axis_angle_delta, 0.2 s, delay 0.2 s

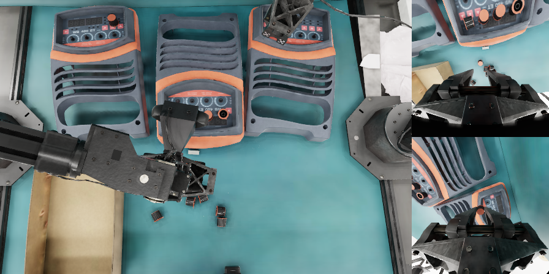R 220 -169 152, 7 13 -99, 91 -42 1, 20. L -85 37 103, 12 -3 -99, -19 -98 0, 34. Camera -128 -12 675, 20 -2 -98, -2 -100 1

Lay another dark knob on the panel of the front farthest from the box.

right position: 4.5 -1.3 -0.6; rotation: 0.06 -0.06 -1.00 5.4; gripper: 0.5
left position: -0.2 0.0 -2.9; rotation: 0.86 -0.49 -0.15 1.2; gripper: 3.5
